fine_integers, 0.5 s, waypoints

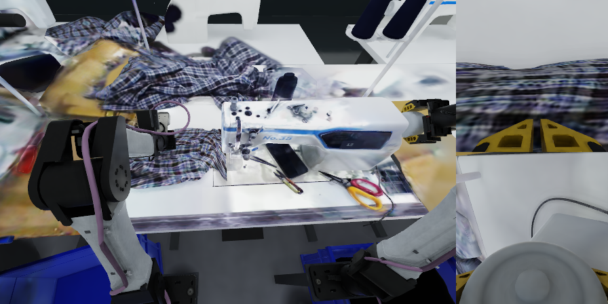R 391 -525 172, 49 10 -86, -87 1 -50, 75. L 492 280 20, 70 -1 -71, -2 -100 0, 5. Camera 20 83 596, 56 -5 -82, -6 -100 3
39090,-52494,17207,-19097,18717,-4026,7457,49177,28011,1995,29012,-258,11924,487

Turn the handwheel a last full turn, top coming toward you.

40630,-53064,19310,-16275,14941,-8452,6374,49181,28010,1994,29013,-260,11918,475
